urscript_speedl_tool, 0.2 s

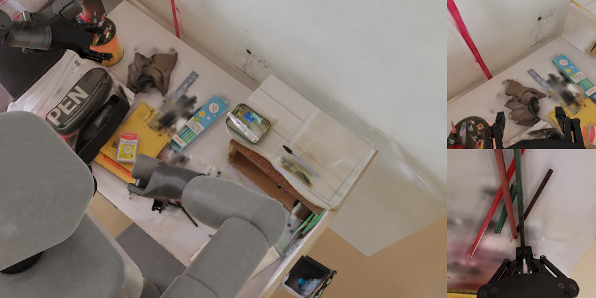R -153 1209 326, 0 100 1, -34 0 -94, 4. L -297 980 668, 76 59 28, 33 1 -94, 72. Camera 1218, 0 93 37, 100 0 0

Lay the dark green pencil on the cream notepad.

speedl(in_tool([-0.001, 0.000, -0.079, 0.00, 0.00, 0.00]), a=5) # right
rq_move(255) # right
speedl(in_tool([0.000, 0.000, 0.000, 0.00, 0.00, 0.00]), a=5) # left
rq_move(0) # left
